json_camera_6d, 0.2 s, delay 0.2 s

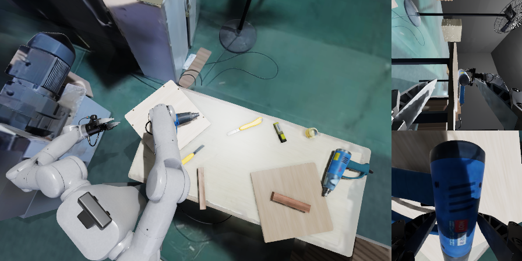R -142 -48 1042, -2 3 100, -24 -97 3, 68. L -454 -48 1089, 95 -30 6, 1 -19 -98, 81. Camera 1068, 0 -19 -98
{"right": {"position": [-0.142, -0.048, 1.042], "rotation": [-0.970, 0.243, -0.028, -0.244, -0.970, 0.027], "gripper": 0.068}, "left": {"position": [-0.454, -0.048, 1.089], "rotation": [-0.308, -0.934, 0.179, 0.005, -0.190, -0.982], "gripper": 0.081}}

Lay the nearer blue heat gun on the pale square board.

{"right": {"position": [-0.144, -0.046, 1.054], "rotation": [-0.972, 0.229, -0.046, -0.230, -0.973, 0.022], "gripper": 0.028}, "left": {"position": [-0.454, -0.048, 1.089], "rotation": [-0.308, -0.934, 0.180, 0.005, -0.191, -0.982], "gripper": 0.083}}
